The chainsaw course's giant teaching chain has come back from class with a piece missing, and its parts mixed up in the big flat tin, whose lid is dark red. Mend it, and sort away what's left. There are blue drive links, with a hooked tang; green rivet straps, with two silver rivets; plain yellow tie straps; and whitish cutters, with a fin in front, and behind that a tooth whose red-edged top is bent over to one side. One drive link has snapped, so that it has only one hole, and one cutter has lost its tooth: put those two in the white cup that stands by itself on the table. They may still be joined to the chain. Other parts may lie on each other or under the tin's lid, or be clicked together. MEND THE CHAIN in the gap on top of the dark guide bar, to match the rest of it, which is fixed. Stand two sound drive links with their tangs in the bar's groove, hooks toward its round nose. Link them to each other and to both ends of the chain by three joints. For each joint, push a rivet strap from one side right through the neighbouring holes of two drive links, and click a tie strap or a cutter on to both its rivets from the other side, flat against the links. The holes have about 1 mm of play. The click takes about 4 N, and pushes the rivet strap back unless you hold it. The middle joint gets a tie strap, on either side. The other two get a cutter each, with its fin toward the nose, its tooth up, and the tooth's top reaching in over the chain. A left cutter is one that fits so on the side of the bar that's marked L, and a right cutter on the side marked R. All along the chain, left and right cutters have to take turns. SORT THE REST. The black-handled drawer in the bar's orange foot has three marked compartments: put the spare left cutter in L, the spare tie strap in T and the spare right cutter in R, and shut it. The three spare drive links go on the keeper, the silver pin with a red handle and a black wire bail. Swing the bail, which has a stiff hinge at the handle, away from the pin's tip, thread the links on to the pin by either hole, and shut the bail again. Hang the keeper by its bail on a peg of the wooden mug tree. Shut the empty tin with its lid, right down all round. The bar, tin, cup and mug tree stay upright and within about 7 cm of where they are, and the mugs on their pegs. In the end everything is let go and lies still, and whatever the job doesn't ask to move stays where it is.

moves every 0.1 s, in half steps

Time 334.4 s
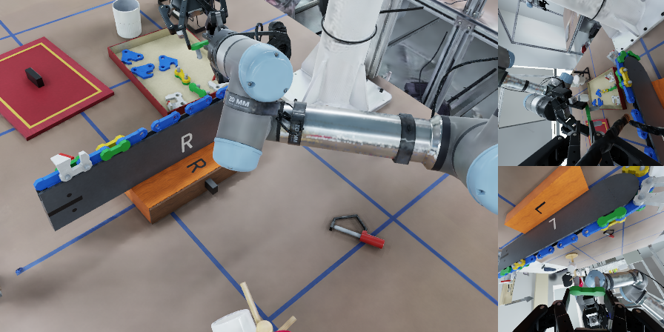C548 R481644456535544417593471524063 L482638453468542585516591461019

R496532507530524447490
R496532507530524447490
R496532507533526447490
R496534507533526447490
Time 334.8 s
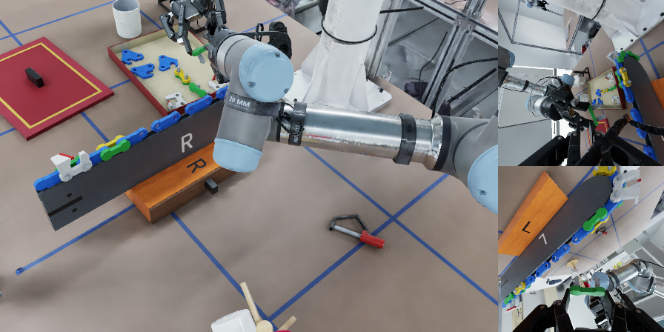C548 R480648457537547420585448509063 L482638452468542585515591461019

R496534507533526447490
R495534506533526450490
R496532505533526450490
R496532505533528450490
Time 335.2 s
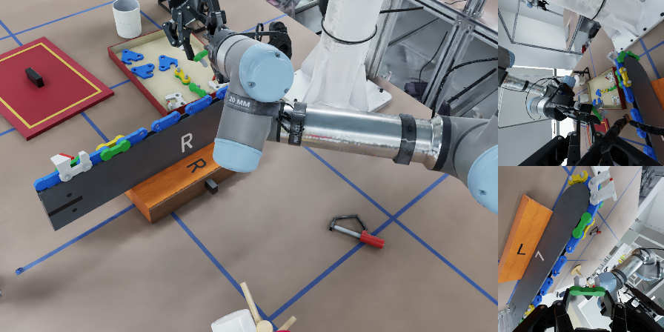C548 R480652458539550422572431492063 L482638452468542585515591461019

R498532506533528450490
R498532506533528450490
R498532506533528450490
R498532506533530450490
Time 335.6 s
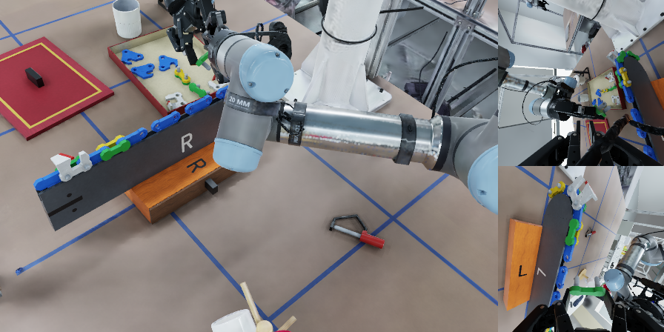C548 R480655459540552425554420474063 L482638452468542585515591461019

R498530506535530451490
R498530506535530451490
R496530507536530452490
R495532506536530452490
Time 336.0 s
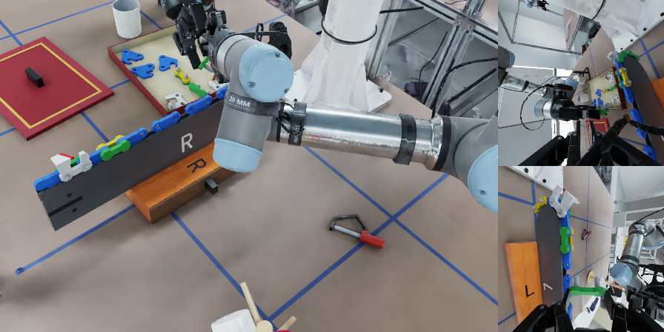C548 R480659460542554427533416456063 L482638452468542585515591461019

R495532506536532452490
R496532505535532454490
R498532506535532454490
R498532506537532455490
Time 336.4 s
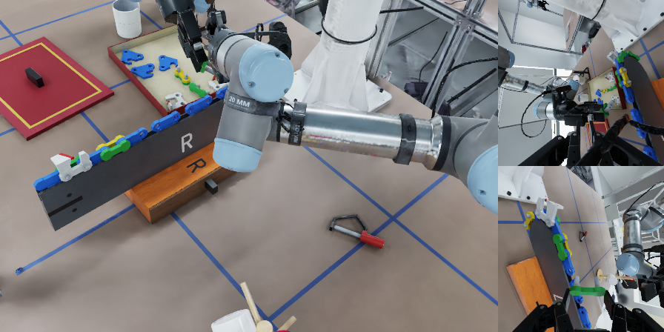C548 R479663461544557430509420441063 L482638452468542585515591461019

R498532506537532455490
R498532506537534455490
R498532506538534456490
R498530506538534456490
